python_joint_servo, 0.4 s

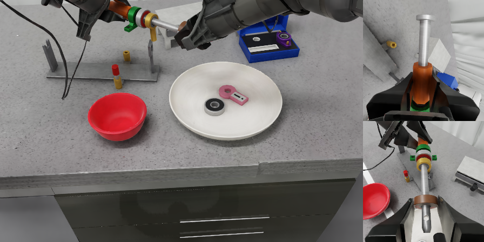R joints 17 92 -75 48 38 -64, 401 -60 154, 50 63 -60, 79 -61 2, 36. L joints -18 111 -106 -21 46 -63, 501 68 149, 56 -44 -70, 57 -42 71, 24. Camera -133 -34 480, 69 -1 -72, -4 -100 -2
right.servo_j([0.293, 1.614, -1.304, 0.835, 0.671, -1.112])
right.gripper.move(0.036)
left.servo_j([-0.320, 1.939, -1.854, -0.365, 0.810, -1.091])
left.gripper.move(0.024)

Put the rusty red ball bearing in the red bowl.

right.servo_j([0.181, 1.494, -1.153, 0.909, 0.754, -1.244])
right.gripper.move(0.000)
left.servo_j([-0.318, 1.940, -1.848, -0.360, 0.807, -1.081])
left.gripper.move(0.000)
